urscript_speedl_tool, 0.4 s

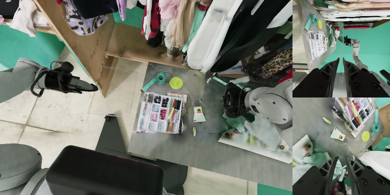R 303 633 197, -12 96 26, -52 -29 80, 24. L -185 566 233, 98 7 -19, 7 -100 -1, 15. Camera 767, 0 94 33, 100 0 0

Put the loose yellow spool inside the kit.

speedl(in_tool([0.168, -0.036, 0.153, 0.49, 0.47, -1.34]), a=5) # right
rq_move(181) # right
speedl(in_tool([0.000, 0.000, 0.000, 0.00, 0.00, 0.00]), a=5) # left
rq_move(255) # left
